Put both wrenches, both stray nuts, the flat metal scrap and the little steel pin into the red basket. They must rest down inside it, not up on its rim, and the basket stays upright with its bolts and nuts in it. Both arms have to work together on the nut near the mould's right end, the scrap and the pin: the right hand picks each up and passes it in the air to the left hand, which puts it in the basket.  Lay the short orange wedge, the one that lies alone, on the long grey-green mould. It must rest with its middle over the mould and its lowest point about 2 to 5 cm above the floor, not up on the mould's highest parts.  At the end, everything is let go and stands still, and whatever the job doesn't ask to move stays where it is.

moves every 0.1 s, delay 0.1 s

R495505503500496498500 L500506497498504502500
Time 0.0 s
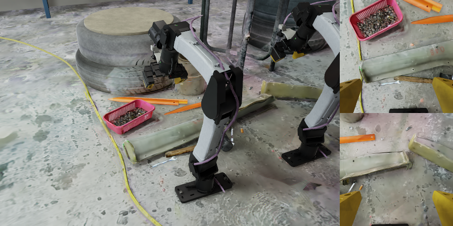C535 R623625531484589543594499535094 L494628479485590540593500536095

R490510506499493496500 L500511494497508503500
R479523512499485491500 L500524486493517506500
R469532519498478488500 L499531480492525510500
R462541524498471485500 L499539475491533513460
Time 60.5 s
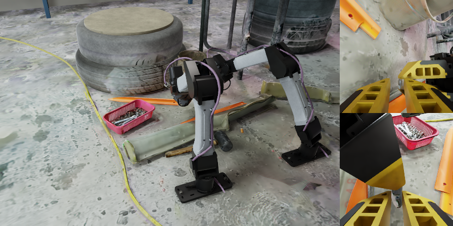C535 R530674534419548468464502593013 L526672534536556574560425527018

L501498499
L501498499
L501498499
L501498499
L501498499
L501497500
L501497500
L501497500
L501497500
L501497500
L500497500
L501495501501501500494
L501494501501501500494
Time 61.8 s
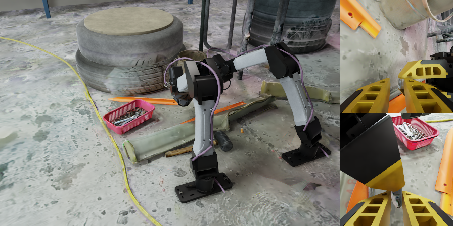C535 R530674534419548468464502593013 L526672533537556574560425528015

L501495501501500501485
L500495502501500501488
L499497502
L499497502
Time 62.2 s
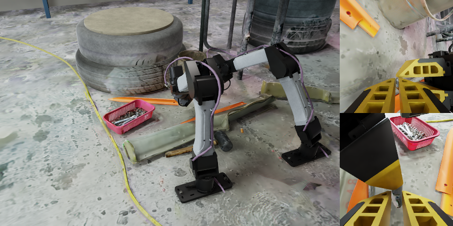C535 R530674534419548467464502593013 L527672533537556574560425527004

L499497502
R501501501500501499518 L498496502
R501501501500501499518 L498496502
R510494505500501498512 L489491500
R519488510499502497500 L481486498500500502497
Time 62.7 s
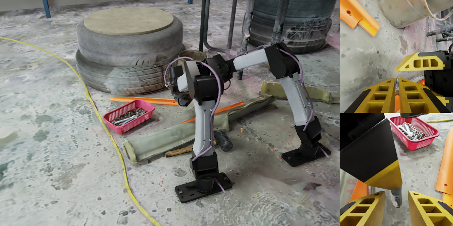C535 R530674534419548467464502593030 L527672532538557573560425528004

R535487521497507491500 L464488498494500505497
R548485531496511486500 L448491499489500508497
R559490537494515481500 L436498498483500510497
R565494537493517477500 L433513493476502510497
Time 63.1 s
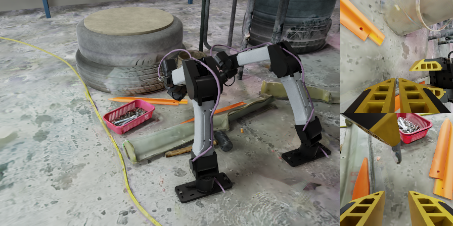C535 R540671543421554473473509596030 L513662535532561573564430530004

R567502533491518476500 L434528486470502509497
R568508531490519475500 L434532480467502509497
R569514531490521475490 L435532477466502510497
R569517531490522475490 L435530476466502510497
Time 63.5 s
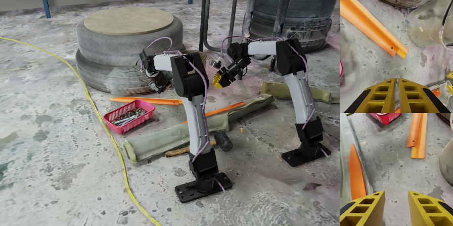C535 R560670556428568485495517599026 L491663537524578558571445544004

R569516532490524476494 L436534475468501510497
R569512533490525477500 L436539473469500511497
R569508534491527479500 L443546472473499511497
R569505534492528480500 L449549473478498512497
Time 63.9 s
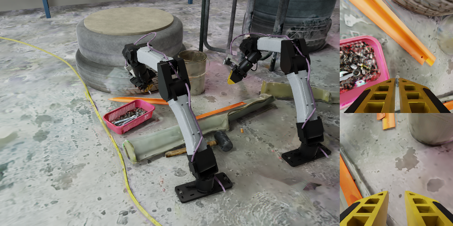C535 R579672570440580498523520595021 L470668536511590541577466554004

R569504533493529481500 L467551475482499508497
R568504533494529482500 L478549482485499504497
R568506533495530483500 L486544487488500501497
R569507533495530484500 L490542491490500499497
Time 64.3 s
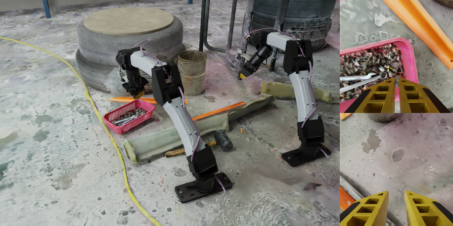C535 R599671582454588512552516584021 L463676532505595530579478557004

R569509533497531486500 L492532492492499499497
R569509534500532488500 L492524493494499499497
R568511532502531489500 L493520493495499499497
R566509537506531490500 L493520493495499499497
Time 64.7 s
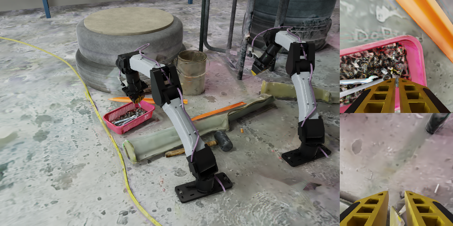C535 R619674593470593523576509564021 L463679531506596528579479557004

R554512534506526492500 L493520493495499499497
R543516529505521494500 L493520493495499499497
R528528519501513495500 L493518494496499499497
R516539512498508496500 L495511495
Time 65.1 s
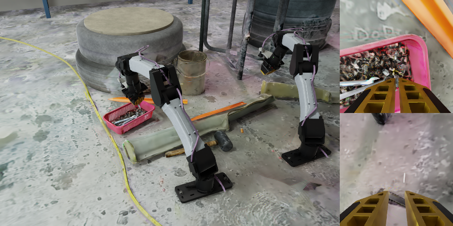C535 R633679601481593532589502546021 L462684530506597525579480558004

R508543506497504497500 L497503498
R506545502496503497500 L500498500
R506536501497502498500 L501497501
R505525503499502498500 L501497501
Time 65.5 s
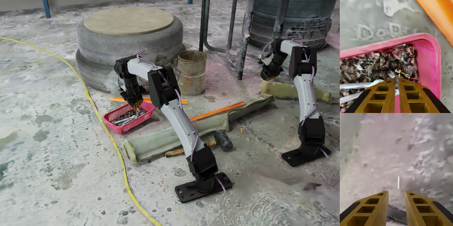C535 R634691602483594528589503545021 L461685529506597524578481559004

R505514502 L501498501
R505509501 L501498501
R505507500 L501498501
R505505499 L501498501
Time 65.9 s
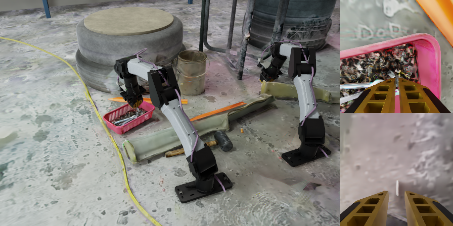C535 R634693602483594529590503544021 L461685530506597524578481559004

R505505499 L501498500
R505505498498501498500
R504505498
R503505498
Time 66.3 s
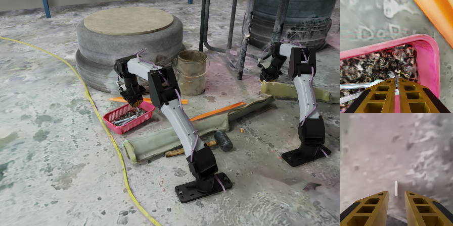C535 R635694603484594529590502544021 L461684530506597524578481559004

R503504498
R502501499
hold
hold
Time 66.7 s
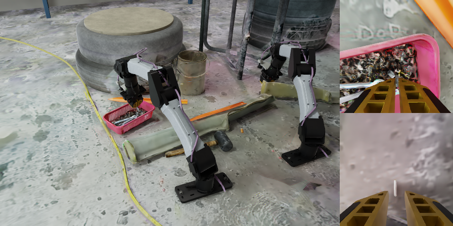C535 R635695602485595528590502544021 L461684530506597524578481559004

R500497501
R500496502
R500497502
R500498501
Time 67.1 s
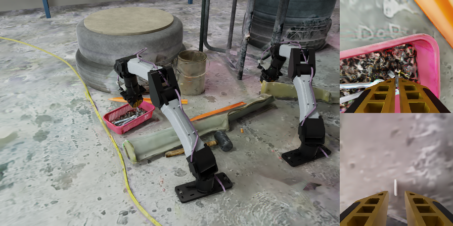C535 R635695602485595528590502544021 L461684530506597524578481559004

hold
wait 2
R499503499 L501500500500500500514
R498507498 L501500500500500500511
R498513498 L501489500501500501508
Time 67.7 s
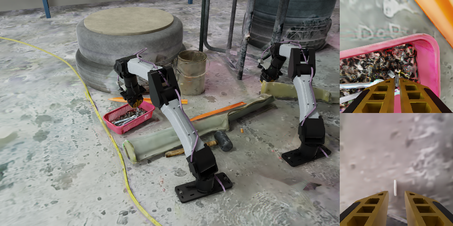C535 R635695602485595528590502544021 L461685529506597524578481559015

R499517498 L501478501503499502500
R499512500 L513464501506500499500
R499512500 L525450502509500496500
R499509498 L545447503516500492500
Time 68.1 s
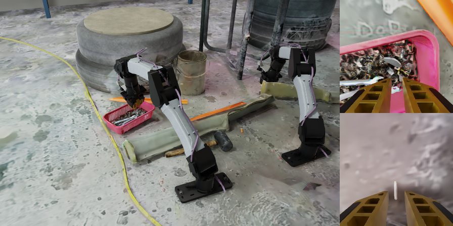C535 R635698602485595529590501544020 L463681528508597525578479559015

R499506498 L562452505520500489500
R499506497 L573466508524500486510
R499506497 L571473518528500487510
R499506497 L568479523531499487505
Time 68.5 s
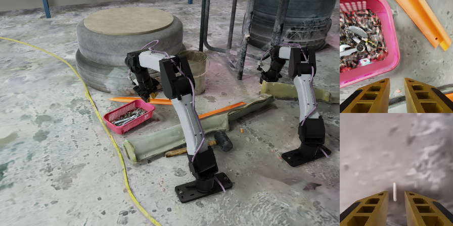C535 R635698602485594529590501544020 L486671524521590538575460554024

R499506497 L565480525532498487500
R499506497 L564479526533498487500
R499506497 L563476527534498487500
R499506497 L553475527532498489500
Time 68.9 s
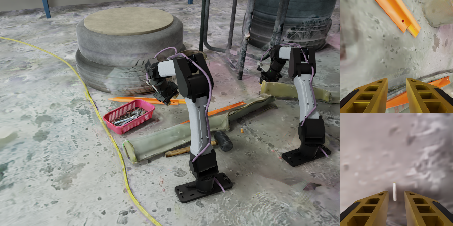C535 R635698602485594529590501544020 L509673524532577556567440544024

R499506497 L544474527529498490500
R499506497 L526474526524498493500
R499506497 L514476523519498495500
R499506497 L505477518514498498500
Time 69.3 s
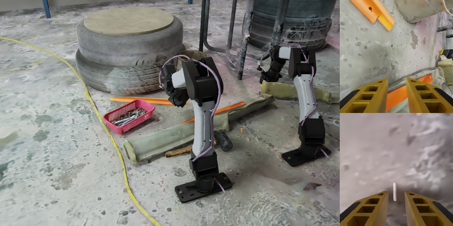C535 R635698602485594529590501544020 L521672528537563568561428533024

R499506497 L501479514511499499500
R499506497 L502482510509500500500
R499506497 L501484508507500500500
R499506497 L502486507506500500500
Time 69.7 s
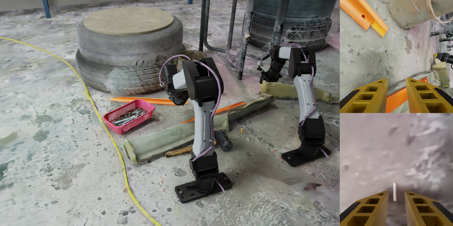C535 R635698602485594529590501543020 L521671530537560571560426531024

R499506497 L502486506506500500500
R499506497 L502488506506500500500
R499506497 L501492504504500500500
R499506497 L500497502
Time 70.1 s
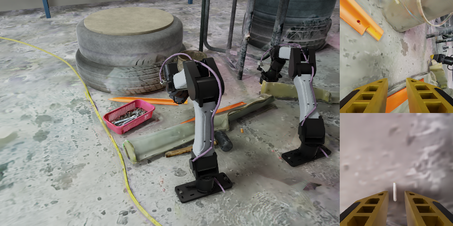C535 R635698602485594529590501543020 L521667531536556574560425527024

R500506497
R499506497
R499506497
R499506497 L500502499
R499506497
R499506497
R499506497
R499506497
R499506497499500500479
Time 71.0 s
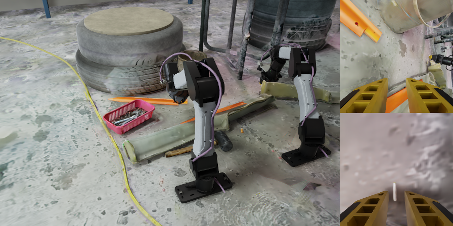C535 R635698602485594529590501543020 L521667531537556575560425527024

R499506497499500500479
R498506495498500500493
R498506494
R498506494
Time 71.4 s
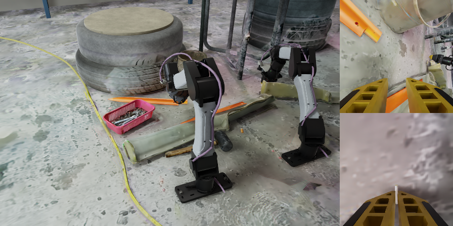C535 R635698603485594531590500543002 L521667531537556575560425527024

R498506494497499500500
R498487495497499500498
R498467497497499500498
R498452500500500500498
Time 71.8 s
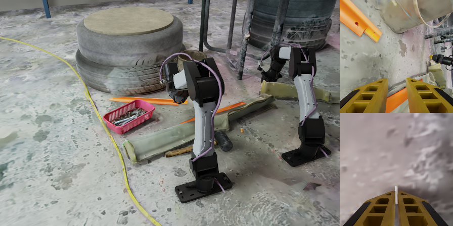C535 R635697601485595528590502543002 L521667531537556575560425527024

R498440505506500500498
R493433499508498501498
R488425495511497501498
R471415486511489503498
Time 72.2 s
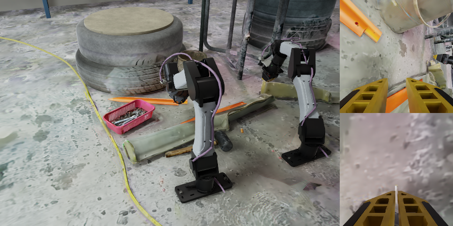C535 R635689601485595527590502543002 L521667531537556575560425527024

R455409479511482505498
R441424468506475508498
R434445461500471509498
R434460457498469509498
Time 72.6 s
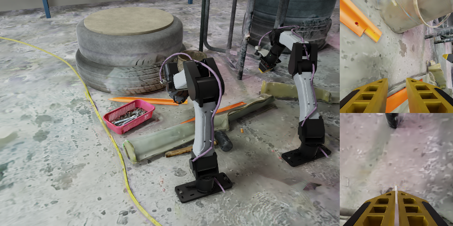C535 R621672595475593527581505558002 L521667531537556575560425527024

R435464455498468510498
R436467453498468512498
R436466452499468513498
R436468451499468514498
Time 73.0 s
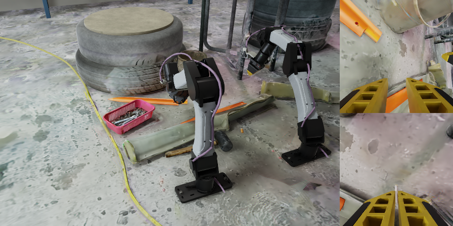C535 R601671583462592509560517578002 L521667531537556575560425527024

R436471451499469515498
R435474451502470518498
R436477451504471519498
R436477454508472522498
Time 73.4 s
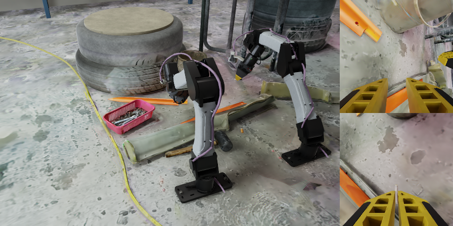C535 R582673567451587489533530589002 L521667531537556574560425527024

R434473461513474525498
R432471465515475528498
R431469466516476529498
R430468468517477530498
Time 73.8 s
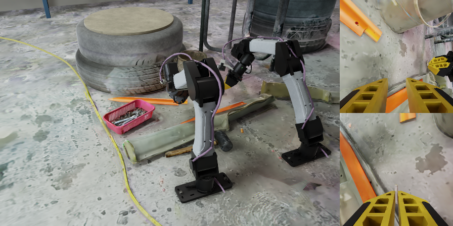C535 R563676553440577478505531595002 L521667531537556574560425527024

R431468466517477531498
R432469467517479532498
R433470467517480533498
R441474474516483531498
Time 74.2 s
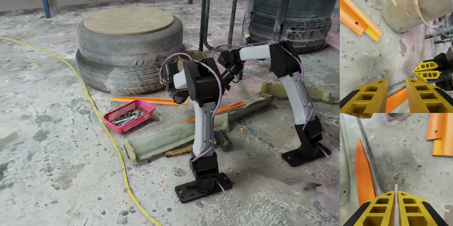C535 R544679540431566470480523595002 L521667531537556574560425527024

R448476480515486529498
R463474491513490524498
R474475497511494520498
R483473502508496515498
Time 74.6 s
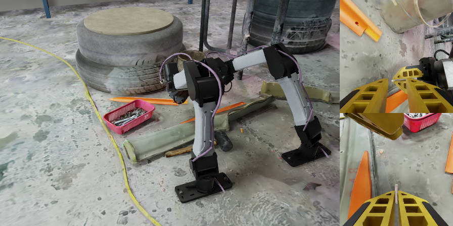C535 R533681533424556467467510594002 L521667531537556574560425527024

R489475501506497511498
R491473501504497509498
R492474499504498508498
R493475499503498508498
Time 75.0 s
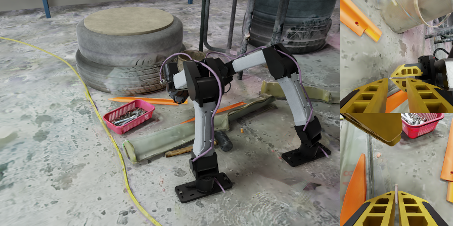C535 R532680534422554468466507594002 L521667531537556574560425527024

R493475499503498507498
R495477498503498506498
R496479498503498505498
R497482500503499504498
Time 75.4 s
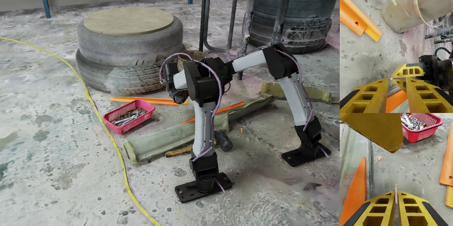C535 R530677534420551467465504593002 L521667531537556574560425527024

R498489501502499502498
R499496502
R500501502
R501503501
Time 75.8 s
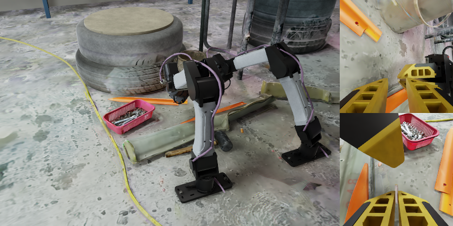C535 R530673534419549468464501593002 L521667531537556574560425527024

R501505500
R501504500
R501505501
R501505501
